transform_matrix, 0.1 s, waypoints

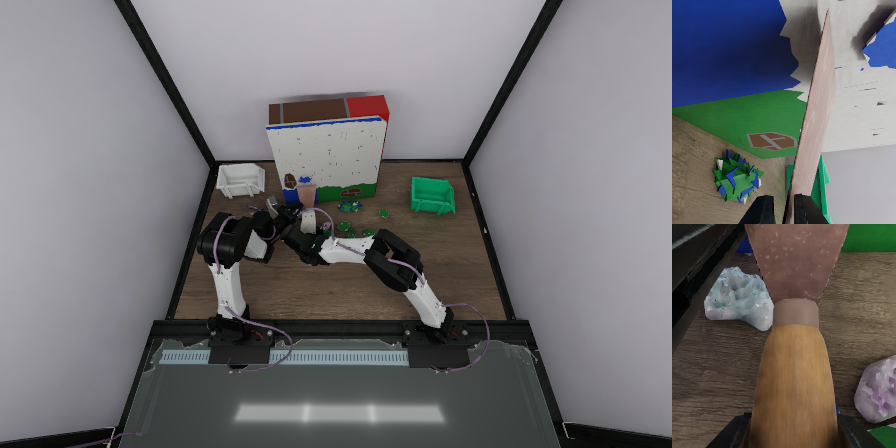R 352 106 73, 81 9 -57, 11 -99 1, 28. L 432 141 103, 78 -61 -11, -4 -22 97, 7. Camera -168 0 958, 52 1 -85, 0 -100 -1
right matrix: 0.570 0.112 0.814 0.352 0.069 -0.994 0.088 0.106 0.818 0.006 -0.575 0.073; gripper: 0.028
left matrix: 0.622 -0.040 0.782 0.432 0.757 -0.225 -0.614 0.141 0.200 0.974 -0.109 0.103; gripper: 0.007

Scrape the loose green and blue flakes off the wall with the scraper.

right matrix: 0.566 0.110 0.817 0.356 0.045 -0.994 0.102 0.112 0.823 -0.021 -0.567 0.104; gripper: 0.000
left matrix: 0.602 -0.045 0.797 0.436 0.770 -0.230 -0.595 0.147 0.210 0.972 -0.104 0.133; gripper: 0.004
